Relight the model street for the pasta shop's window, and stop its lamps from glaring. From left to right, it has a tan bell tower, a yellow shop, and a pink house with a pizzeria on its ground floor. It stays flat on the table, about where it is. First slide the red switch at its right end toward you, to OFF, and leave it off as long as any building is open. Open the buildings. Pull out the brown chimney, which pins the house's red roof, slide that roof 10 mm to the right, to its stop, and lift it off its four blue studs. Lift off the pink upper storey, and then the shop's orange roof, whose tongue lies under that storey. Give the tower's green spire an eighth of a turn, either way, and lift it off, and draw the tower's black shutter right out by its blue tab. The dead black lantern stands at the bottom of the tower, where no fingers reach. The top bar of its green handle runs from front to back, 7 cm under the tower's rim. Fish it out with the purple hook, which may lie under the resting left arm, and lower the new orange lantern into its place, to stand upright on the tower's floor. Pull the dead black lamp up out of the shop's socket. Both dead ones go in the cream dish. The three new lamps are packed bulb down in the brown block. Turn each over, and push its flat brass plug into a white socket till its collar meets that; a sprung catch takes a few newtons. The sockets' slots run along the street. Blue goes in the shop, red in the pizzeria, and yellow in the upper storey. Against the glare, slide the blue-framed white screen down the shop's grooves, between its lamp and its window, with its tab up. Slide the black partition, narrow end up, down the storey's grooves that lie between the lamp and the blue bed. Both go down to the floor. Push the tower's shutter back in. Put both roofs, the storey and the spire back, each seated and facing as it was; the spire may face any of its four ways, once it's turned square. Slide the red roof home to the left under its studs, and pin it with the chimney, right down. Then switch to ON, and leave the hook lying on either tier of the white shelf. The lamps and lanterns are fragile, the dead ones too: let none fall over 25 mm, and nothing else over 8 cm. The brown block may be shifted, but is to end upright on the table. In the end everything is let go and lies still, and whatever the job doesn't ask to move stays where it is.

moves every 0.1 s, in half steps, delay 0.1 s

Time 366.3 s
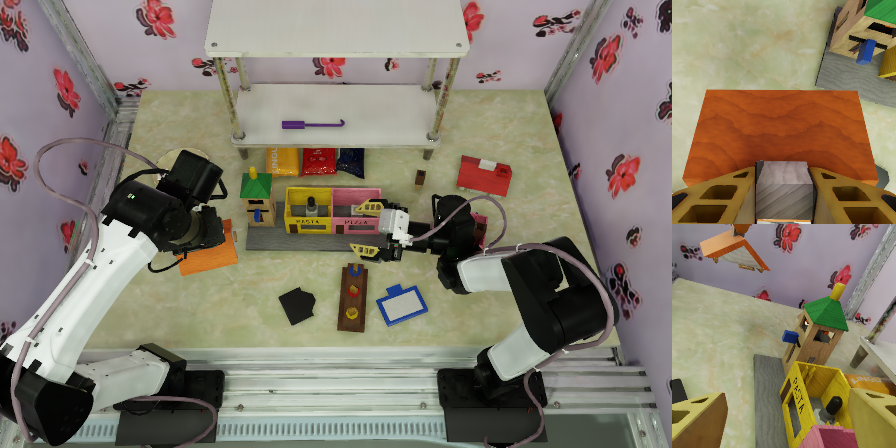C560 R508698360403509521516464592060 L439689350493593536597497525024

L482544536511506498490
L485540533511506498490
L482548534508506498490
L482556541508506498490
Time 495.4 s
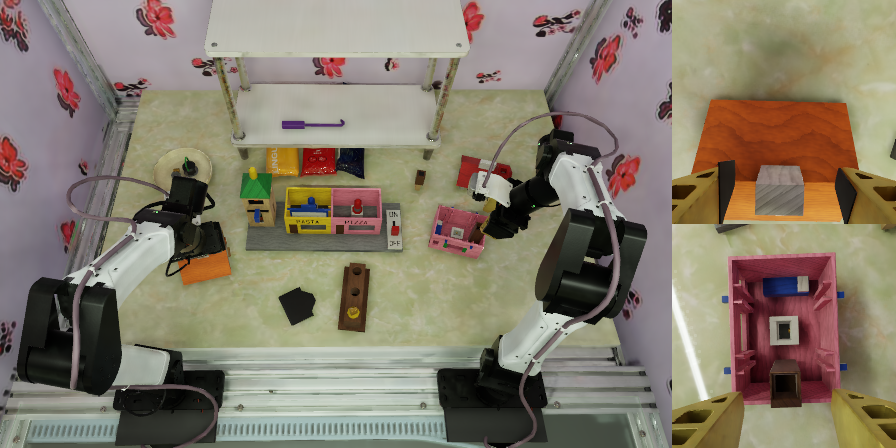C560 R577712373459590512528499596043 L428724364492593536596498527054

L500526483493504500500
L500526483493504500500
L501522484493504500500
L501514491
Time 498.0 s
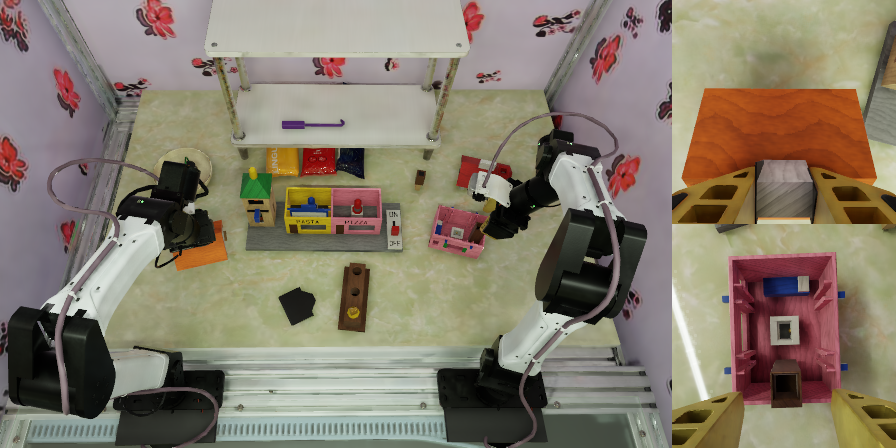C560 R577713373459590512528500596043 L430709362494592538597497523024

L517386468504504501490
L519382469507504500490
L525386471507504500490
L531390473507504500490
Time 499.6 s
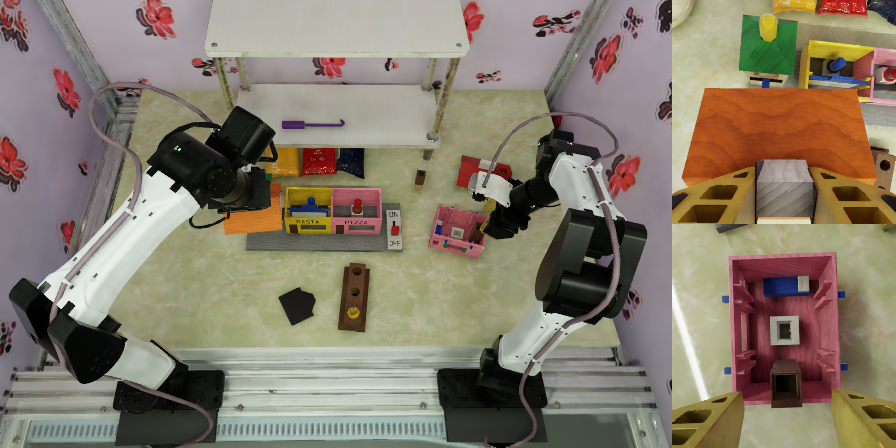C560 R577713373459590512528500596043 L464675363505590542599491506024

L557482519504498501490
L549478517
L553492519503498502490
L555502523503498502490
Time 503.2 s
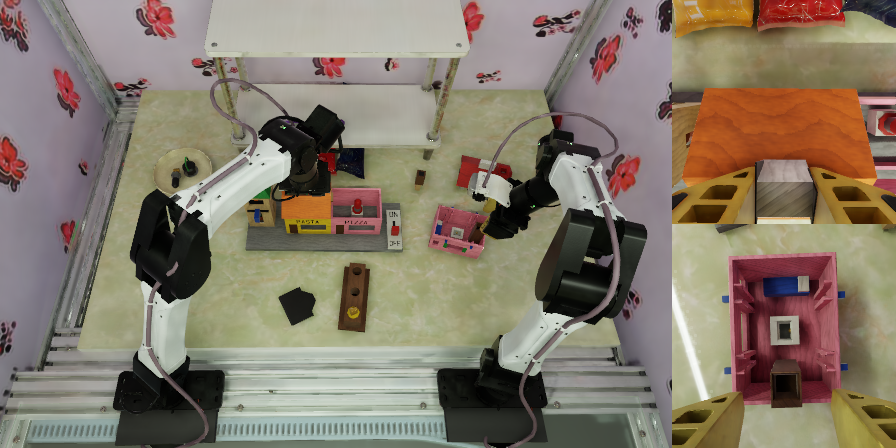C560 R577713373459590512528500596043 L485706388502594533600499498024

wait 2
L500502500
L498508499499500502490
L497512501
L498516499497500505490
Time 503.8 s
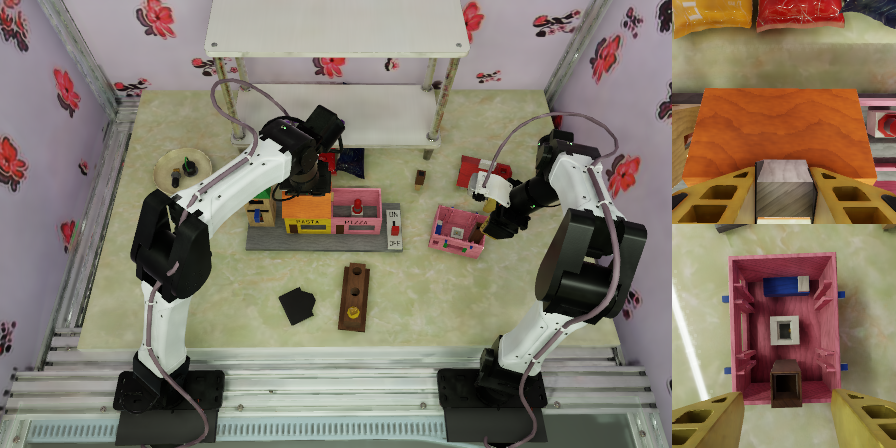C560 R577713373459590512528500596043 L485706388502594533600499498024

L498518499
L497516501
L500508500
L500508500
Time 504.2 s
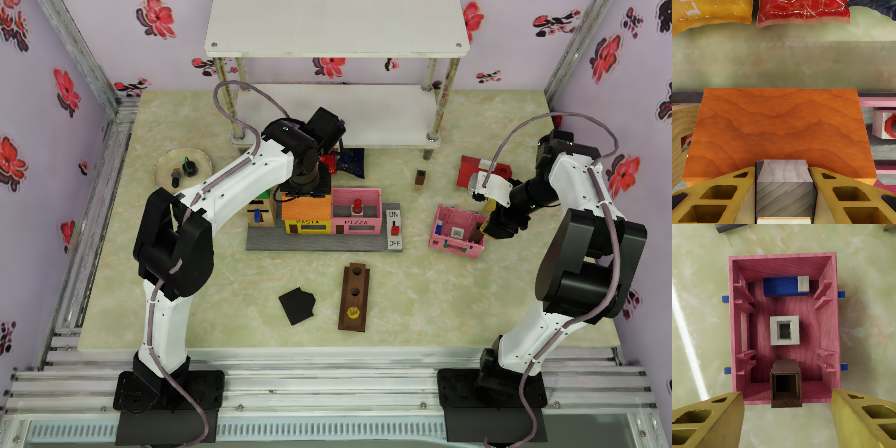C560 R577713373459590512528500596043 L485708388501595532600500498024

L498508499500500500490
L498508499504500498490
L498510499
L498504499
L500504500
L500504500
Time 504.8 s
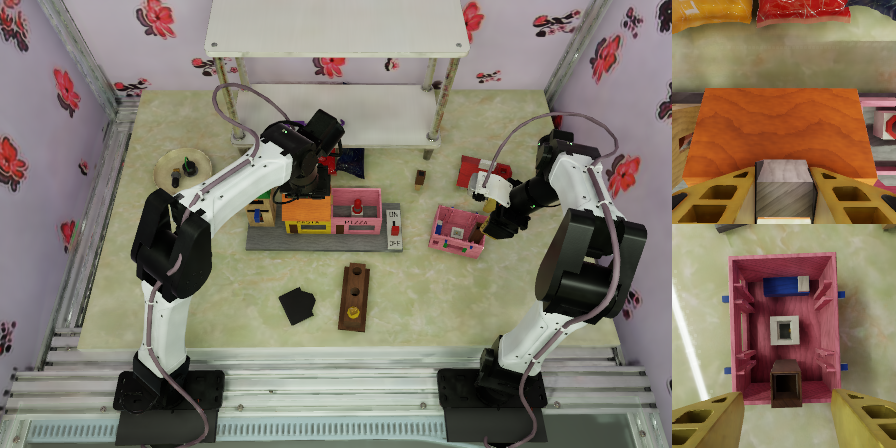C560 R577713373459590512528500596043 L485709388501594533600499498024

L498504499
L498504499
L500504500
L500504500
R496514502 L498504499502500501531
R491528503 L500504500500500500531
R489540505 L500476493500500500526
R490544510 L502442487
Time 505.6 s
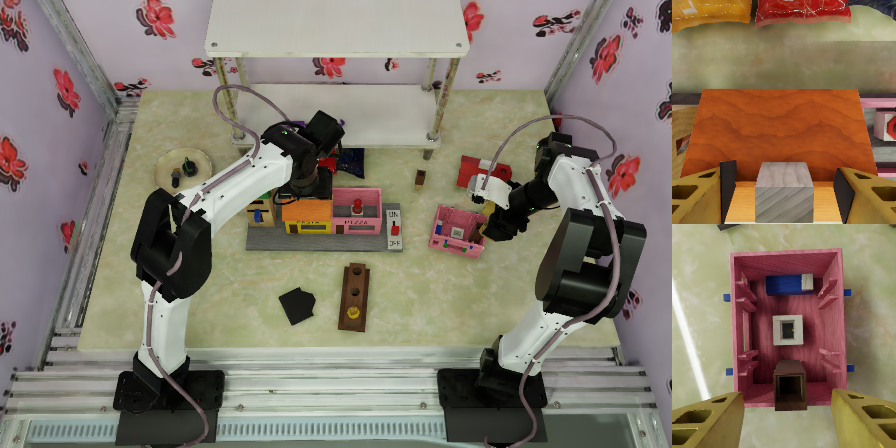C560 R577715372459590511528501596043 L485710388502594533600499498053

R493542514 L503416478510506500500
R494540515 L507392471518512498500
R494528515505498496500 L506398463531518497507
R495514514 L509398458542524495507
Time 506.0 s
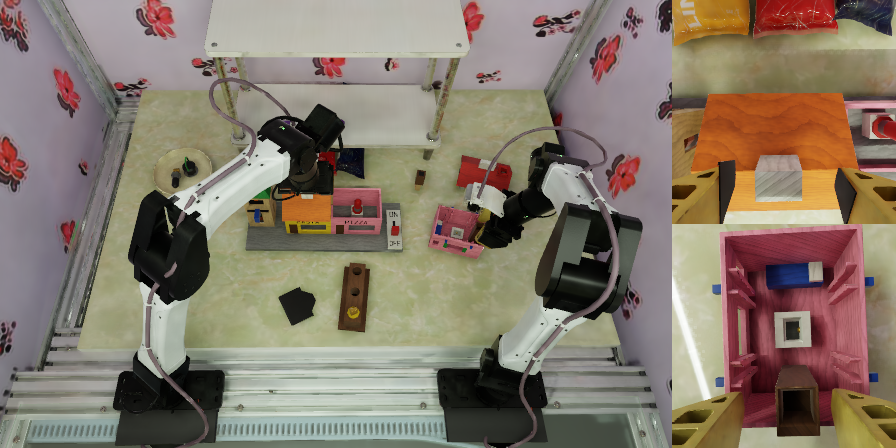C560 R576721372459590511528502596043 L486704388504593537600497496055

R495504514 L511410462548528494500
R495502511 L520414477554528491500
R494502508 L525422485558528489500
R493502507 L527428482559528487500
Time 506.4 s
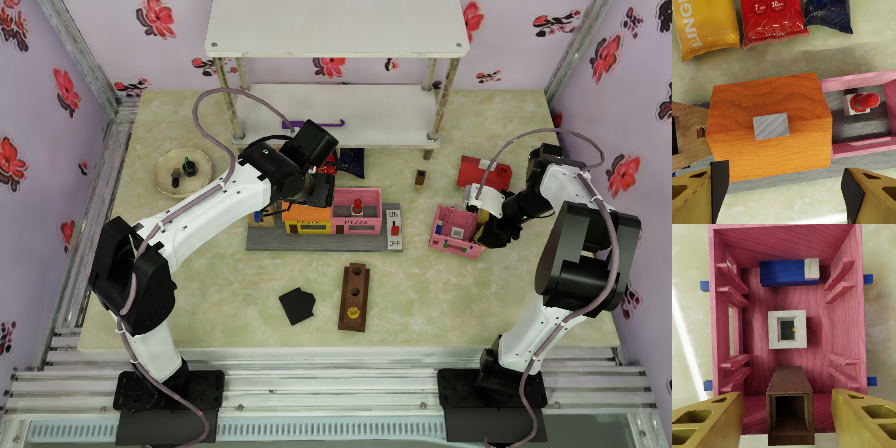C560 R577722373460591512528500596043 L486696380512586550598497482060

R494502505 L529438471562528484500
R498502503 L532446464563526482500
L534460453561526481500
L536468450561524478500
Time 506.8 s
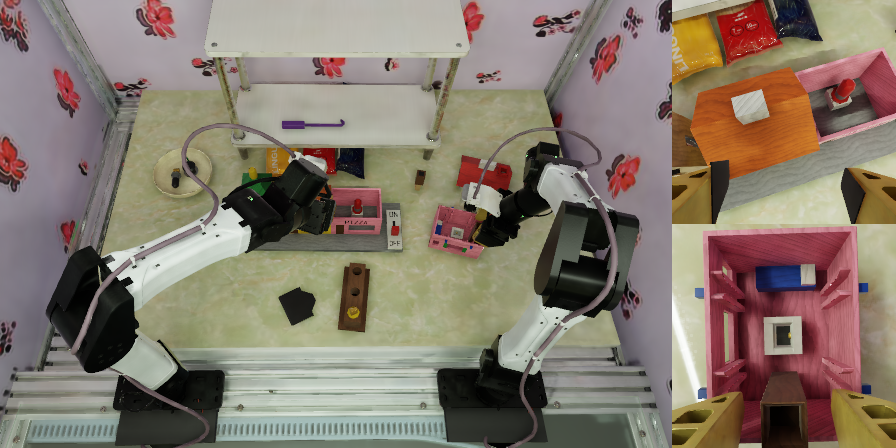C560 R576722373460591512527499596043 L487698372523573564594501466060

L532462466553516478500
L530458470552514477500
L532452474548512475500
L527456468546512475500
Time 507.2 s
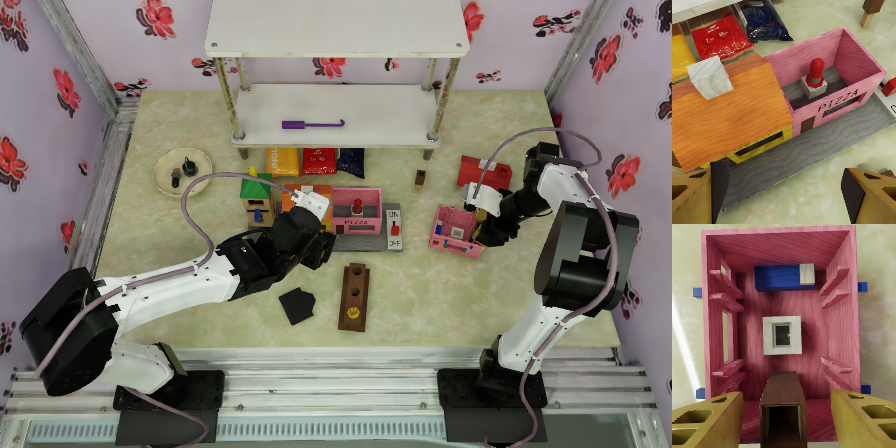C560 R576723374460591512528499596043 L490704363533561572589505455060

L525450478539508478500
L522446486535506478500
L521444487532504478500
L517450485528504480500
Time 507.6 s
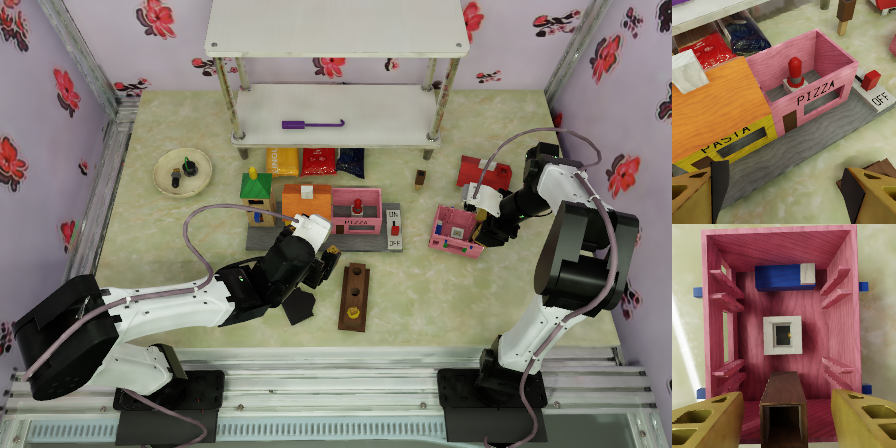C560 R576723373460591512528499596043 L492706358540550577586508450060

L516452484525504481500
L513452487522502481500
L513454487521502483500
L513456487521502483500
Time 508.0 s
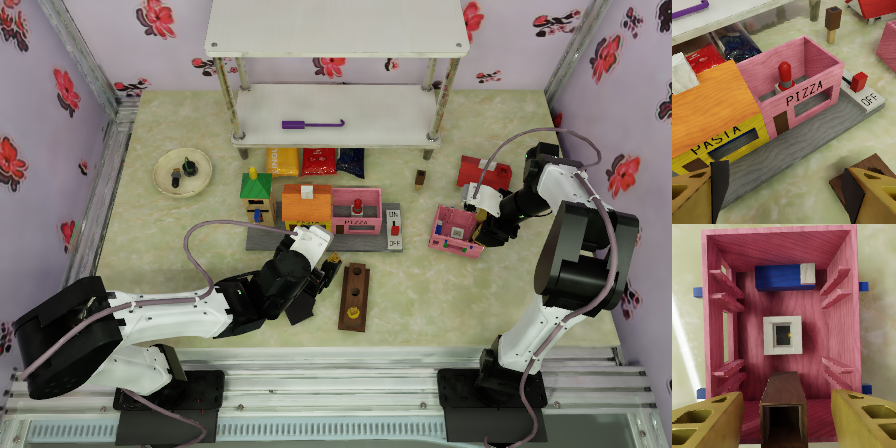C560 R576723373460591512528499596043 L492707355544544578584510447060

L512458486518502484500
L511460491516502484500
L509460497513500485500
L510458500512500486500
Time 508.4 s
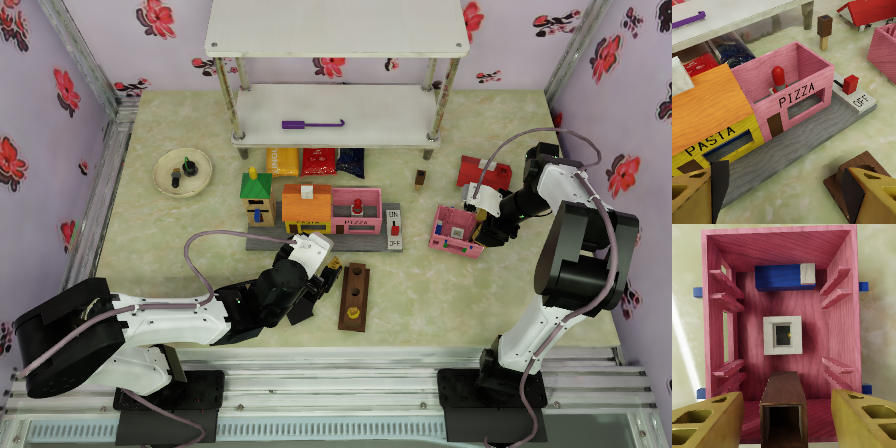C560 R576723373460591512528499596043 L493707353546540579583511446060

L508462498511498488500
L507466497510498490500
L507468497507498490500
L506472499506500492500
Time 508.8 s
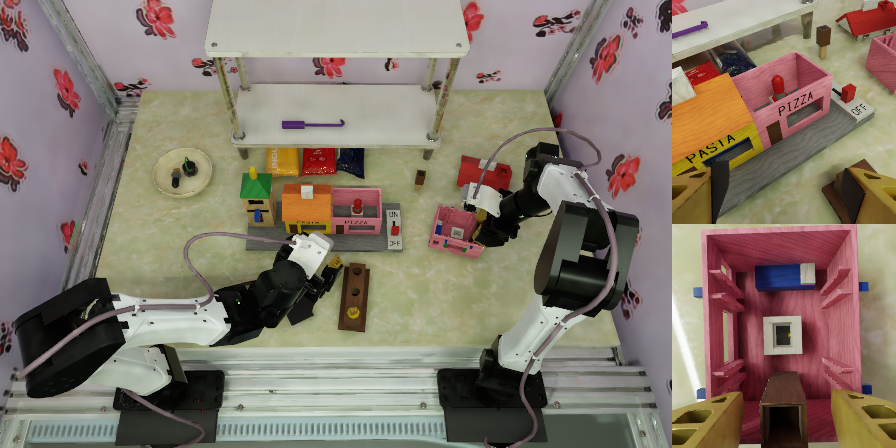C560 R576723373460591512528499596043 L494705353547537580584510446060

L503476499504500493500
L502480501503500495500
L503490499
L503496499
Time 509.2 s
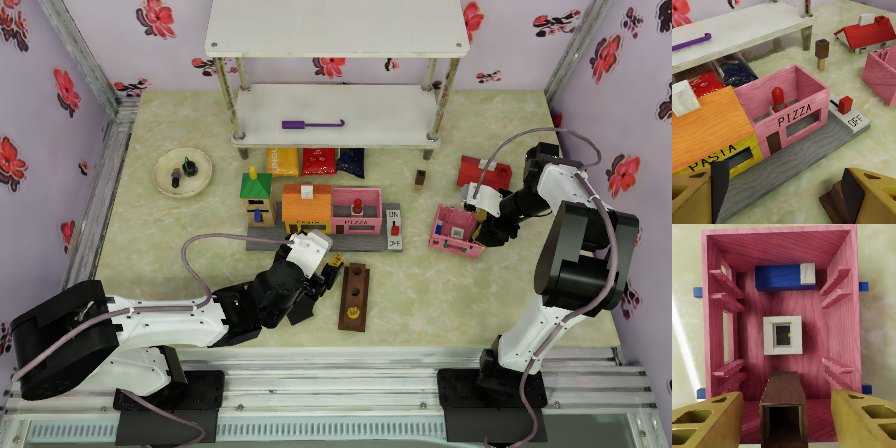C560 R576723373460591512528499596043 L494702353548533581584509447060

hold
hold
hold
R500500500500500500460
R500500500500500500460
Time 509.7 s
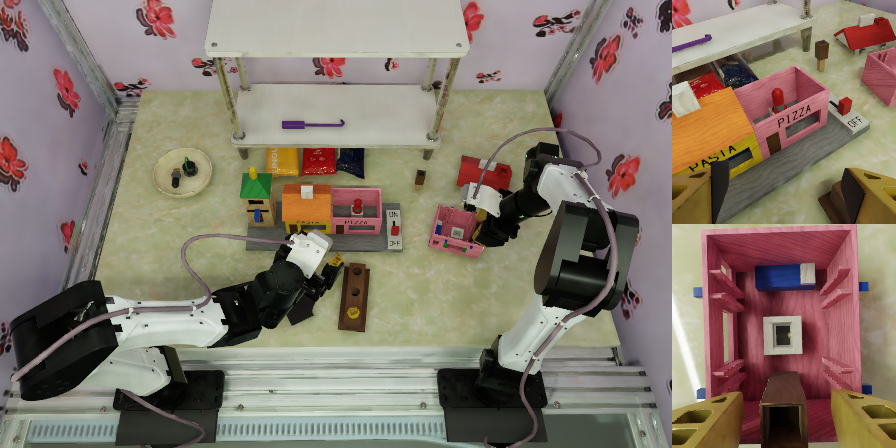C560 R576723373460591512528499596032 L494702353548533581584509447060

R500500500500500500480
R500500500502500501482
R500500500502500501482
R500500500502500501482
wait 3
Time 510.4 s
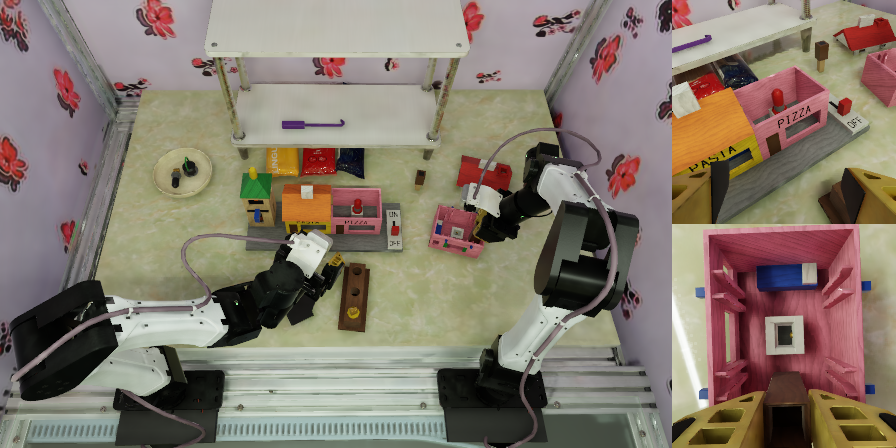C560 R576723373460591512528499596020 L494702353548533581584509447060

hold
hold
hold
hold
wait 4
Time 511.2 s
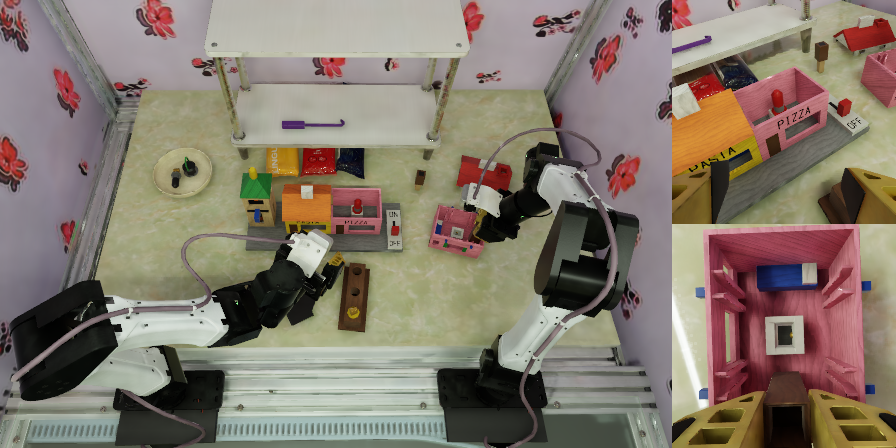C560 R576723373460591512528499596020 L494702353548533581584509447060

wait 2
R496470499
R491442499499500502490
R465406505499496502490
R442374514502492501490
R414356524504488501490
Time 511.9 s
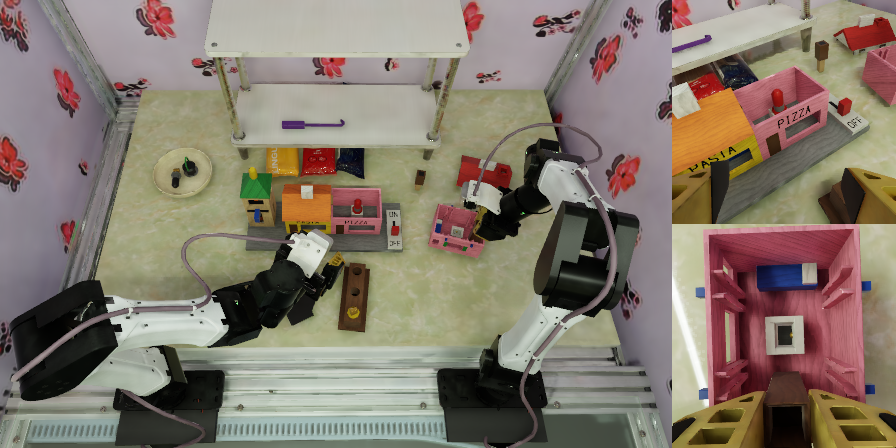C560 R574719374460591510526501597020 L494702353548533581584509447060

R401354517502488501490
R407374509499490502490
R417400504496494502490
R427426501492496502490
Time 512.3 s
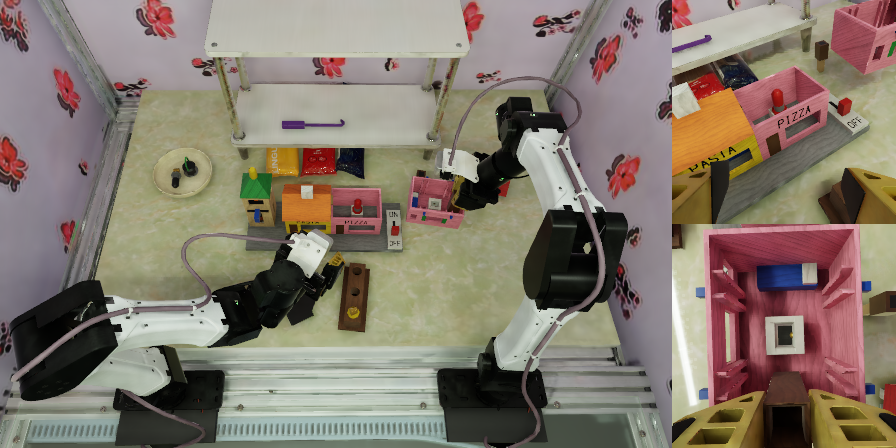C560 R559700380459591510515496599020 L494702353548533581584509447060

R451452498490498500490
R445470506493498500490
R436480509496496499490
R419484520498492499490
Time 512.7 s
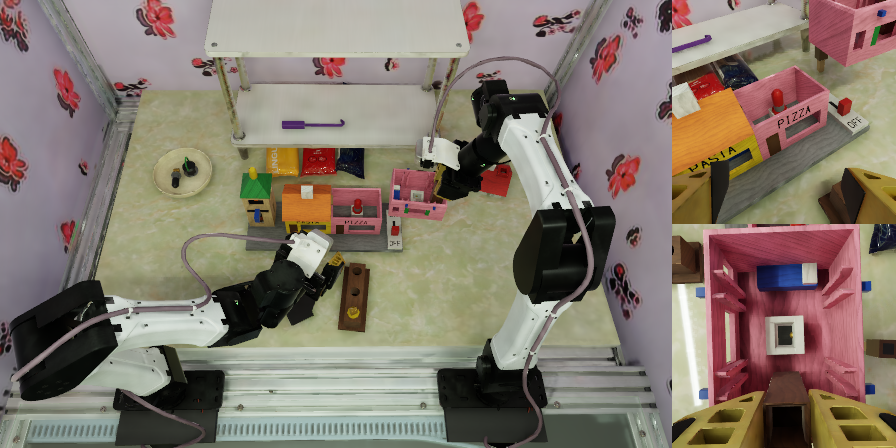C560 R549696381459591505511499599020 L494702353548533581584509447060

R434480518502494501490
R438486523503496502490
R437490525503496502490
R431494533506496502490
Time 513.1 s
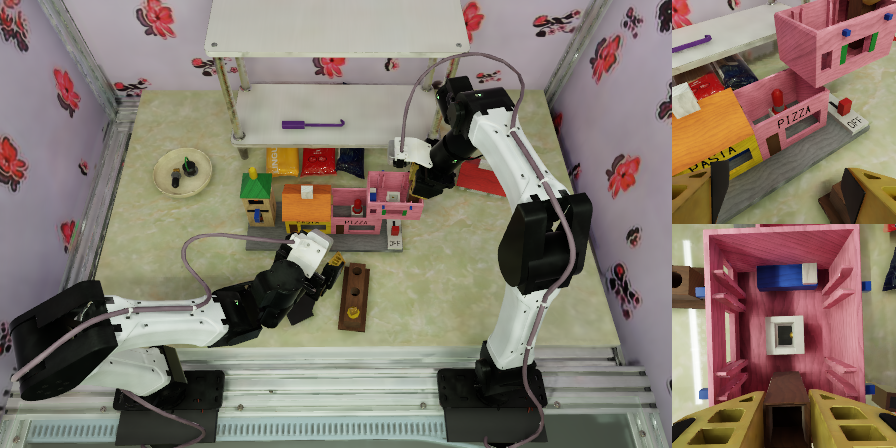C560 R538697382459591501504501600020 L494702353548533581584509447060

R439490529508496503490
R447492525508500503490
R458490527511502502490
R459490528512504503490
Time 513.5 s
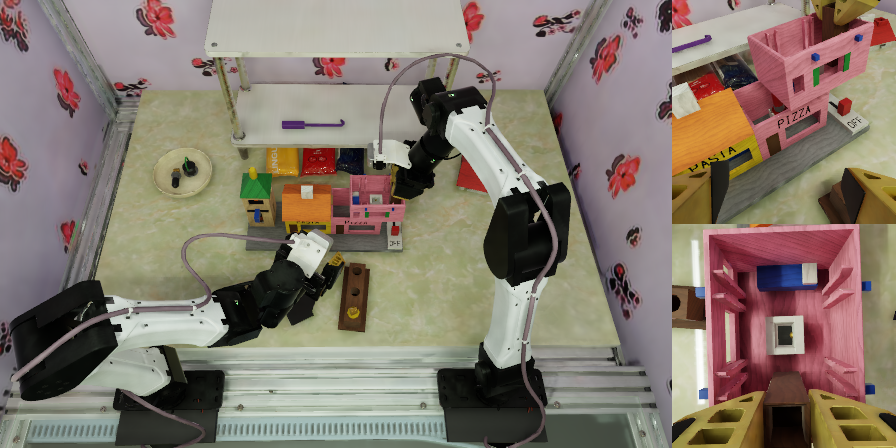C560 R529700384460591496501504600020 L494702353548533581584509447060

R462490527512502503490
R463488526511504505490
R469488525511504505490
R471488524509504504490
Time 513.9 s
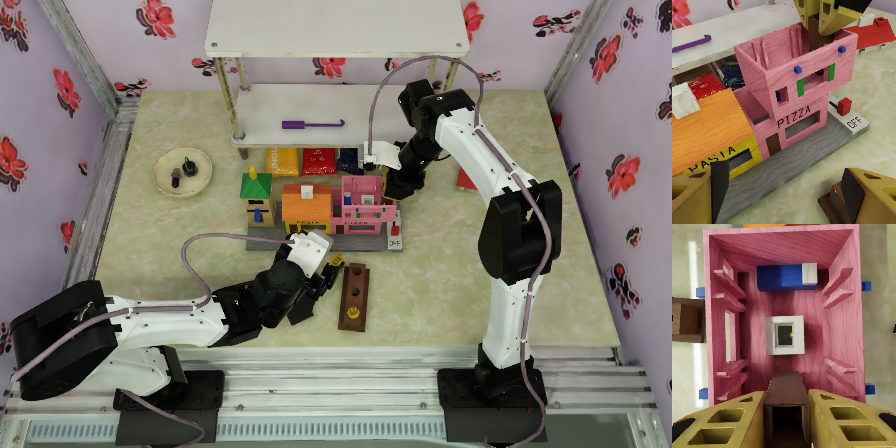C560 R525702384460591497501504600020 L494702353548533581584509447060

R473488523509502504490
R472490520509502504490
R471488521509502504490
R474486521509502504490
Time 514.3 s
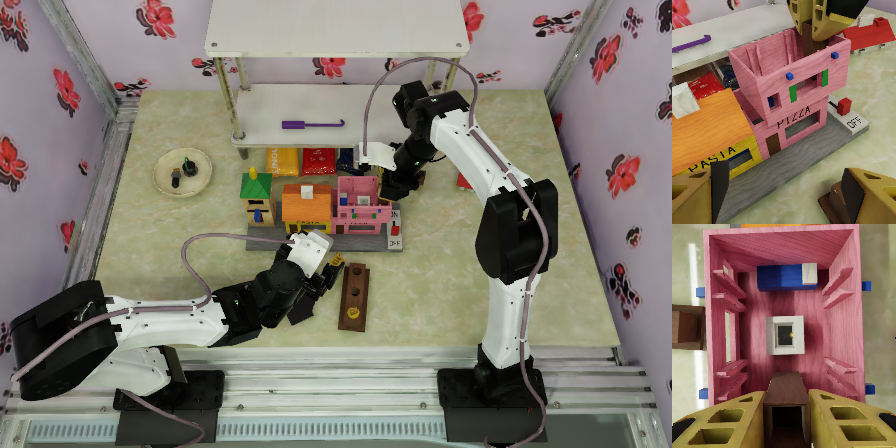C560 R523703384460592497501504600020 L494702353548533581584509447060

R474486521511500505490
R478486521509502504490
R484486520509502504490
R487486520509502504490
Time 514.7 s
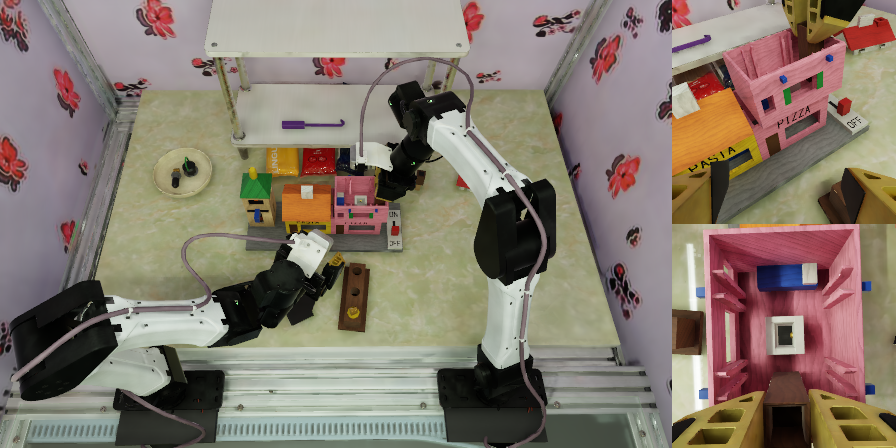C560 R521703384460592498501503600020 L494702353548533581584509447060

R487486520509502504490
R487486520509500504490
R489486517508500503490
R495488511
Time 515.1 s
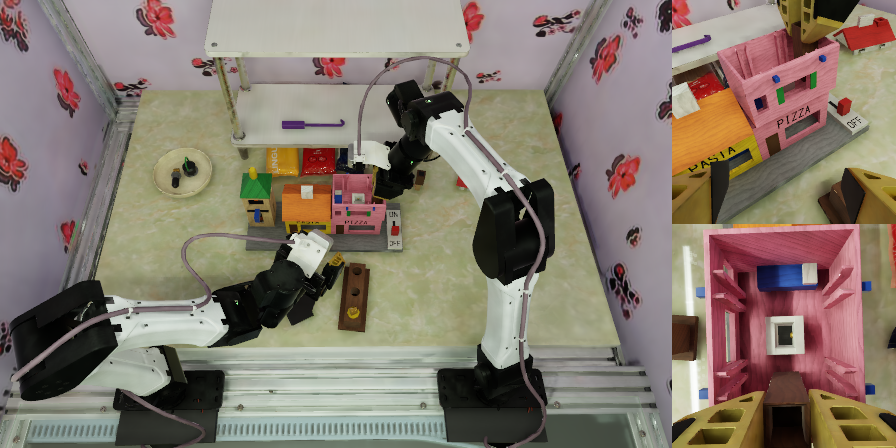C560 R520703386459591500502501600020 L494702353548533581584509447060

R499490504
R503496499
R503496499
R503496499
R501496498
R501496498
R502498497
R502498497
R502498497
hold
hold
hold
R504498501
R507500500499500502490
R504500501
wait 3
R503504499
R504510498497498501490
R503514499
R503518499494500501490
R501520498494500501490
R501522498493498500490
R501524498493498500490
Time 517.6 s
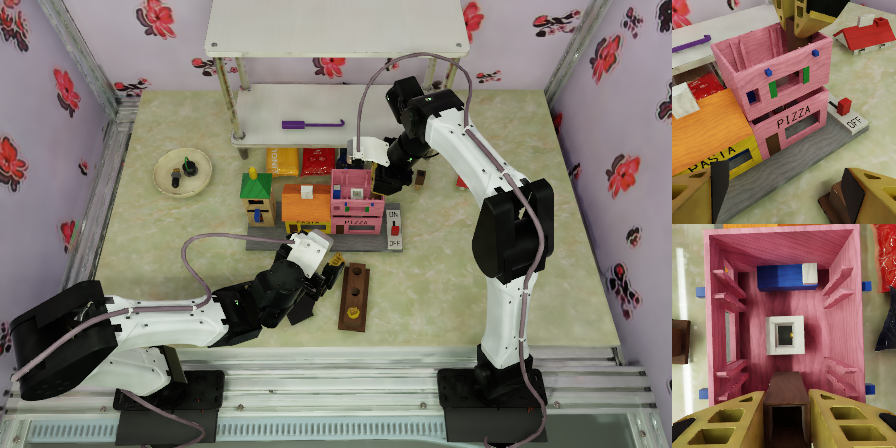C560 R519702387459591502502499600020 L494702353548533581584509447060

R501524498493498500490
R501522498497498501490
R502522497501498503490
R502522494
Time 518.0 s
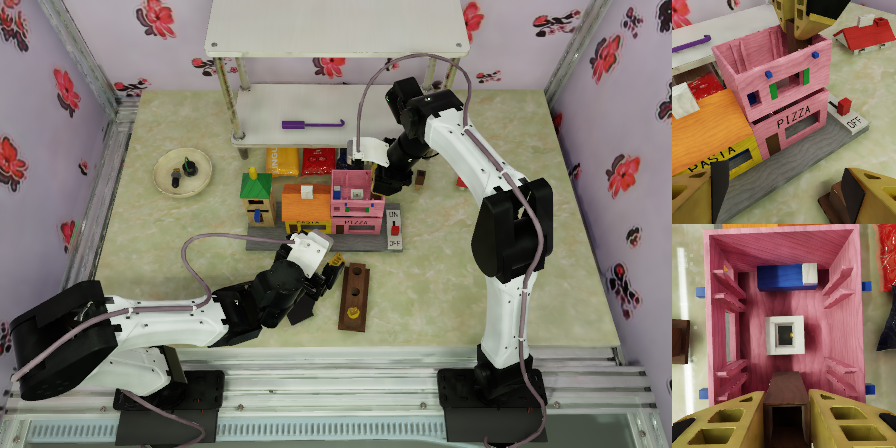C560 R520703387459591501502500600020 L494702353548533581584509447060

R502516494
R501506498
R501506498
R501506498
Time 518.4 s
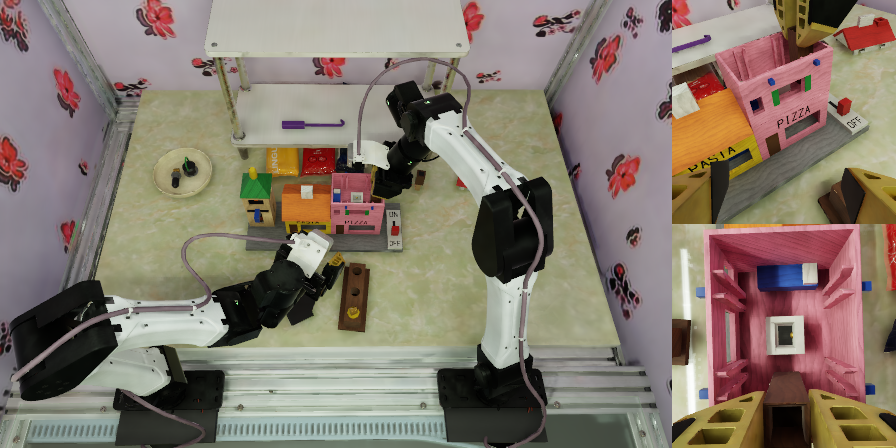C560 R520704387458591500502501600020 L494702353548533581584509447060

R501506498
R501506498
R501506498
R501506498
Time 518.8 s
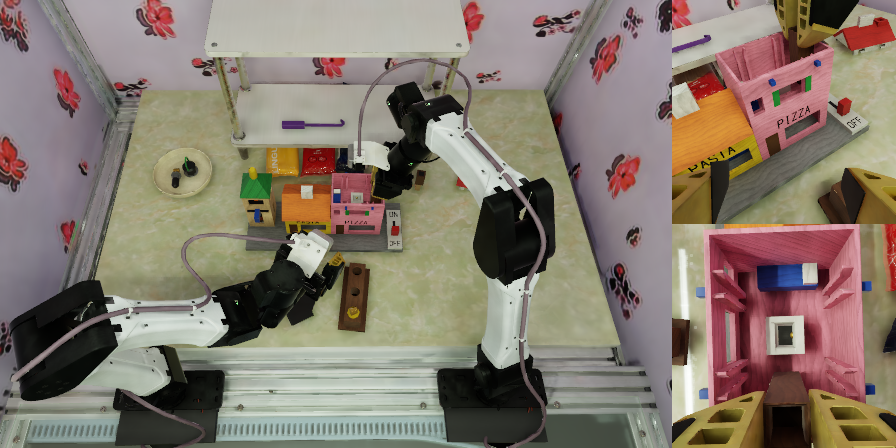C560 R520704387458591501502500600020 L494702353548533581584509447060

R500506500
R500506500
R500506500
R501506498498500499523 L507508490489504509474
R500504500498500499523 L512514479479510520474
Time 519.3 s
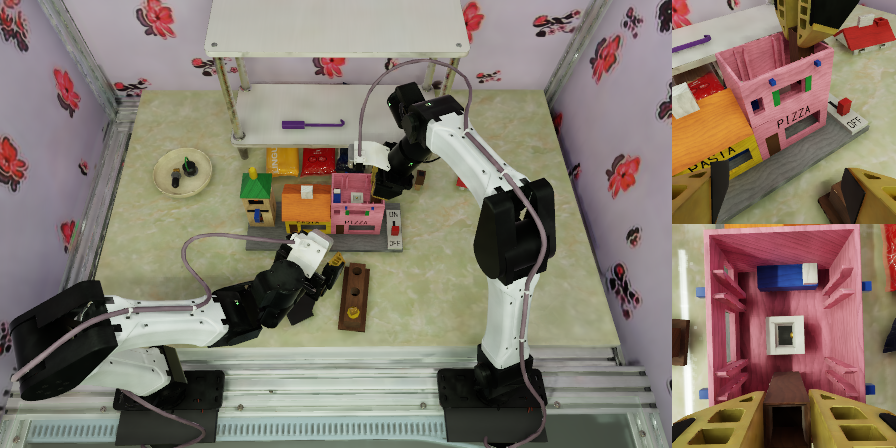C560 R520704387457590501502500600021 L494702353548534581584509447055

R507476497498500499520 L517518471471514529486
R512444496 L513526463465516534500
R516414494497504508500 L506538458461516536500
R522398486492508516500 L500546457459516540500
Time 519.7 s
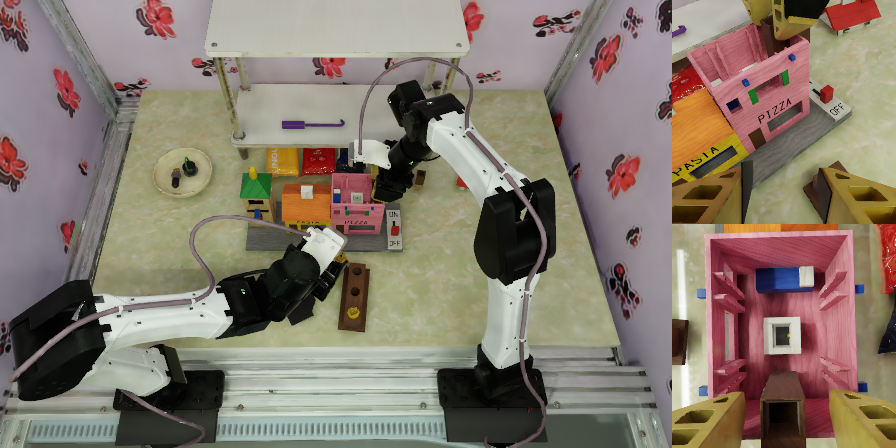C560 R520702388457590503501498600041 L499700351549546574579512440035

R521426476487508515500 L493548464466510532500
R519432465483510525500 L494554462465510537500
R512432457481510535500 L495560458463512540500
R511418455481514545500 L500558457459514542500
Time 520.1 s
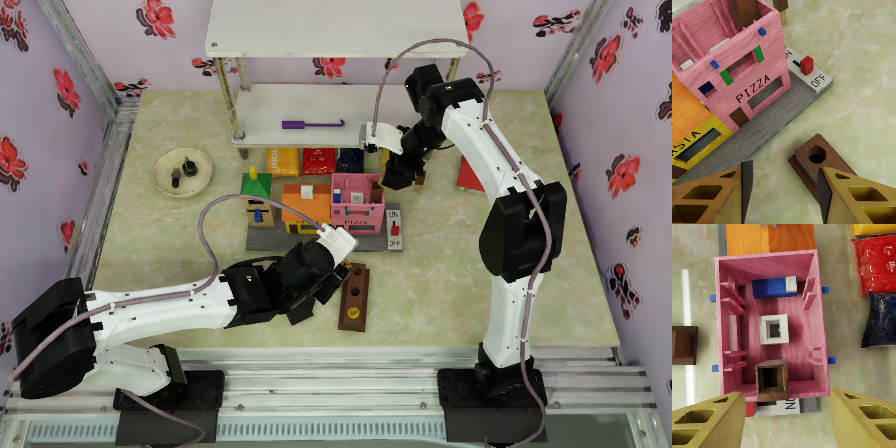C560 R523694389449586502506501600041 L501702347547562563573514433035

R511412452481516550500 L500552454458516544500
R508410450481516553500 L497554452457516546500
R504412452480518554500 L494556448456516547500
R502412451480518554500 L488558446455516549500
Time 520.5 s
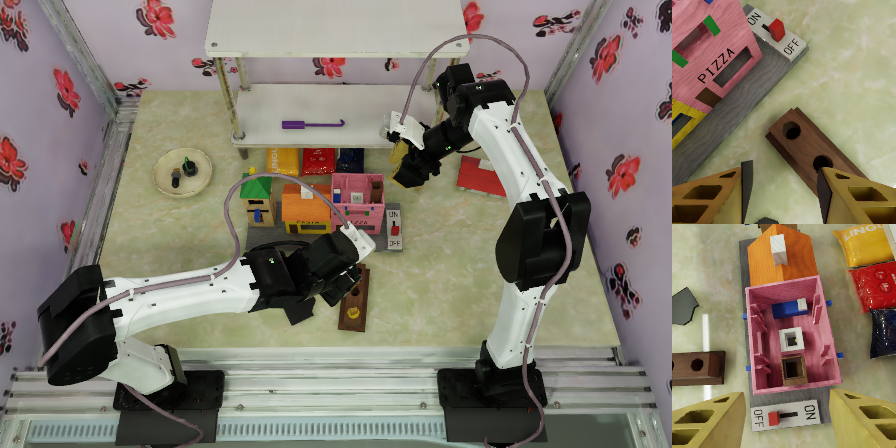C560 R527686385432573501512510599041 L505704343541577548565513425035

R501410452482518555500 L487556445456516550500
R500408450485518558500 L485554444456518550500
R503408446485518558500 L483550443456520550500
R503406439485518558500 L479548442456520550500
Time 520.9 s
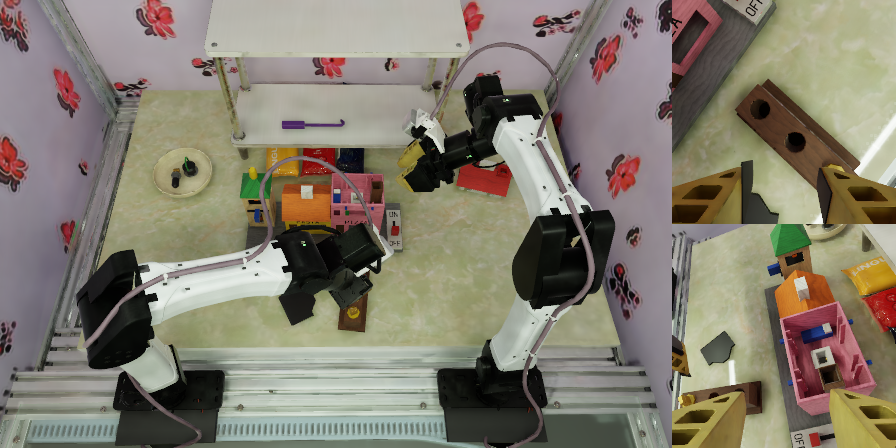C560 R529679379419558502518521596041 L508707339531589534558510419035

R505404436487516559500 L477548441457520553500
R505404428487516559500 L476546440456520555500
R507406430487516559500 L473546440456520555500
R502422451490510544500 L464538449465516544500
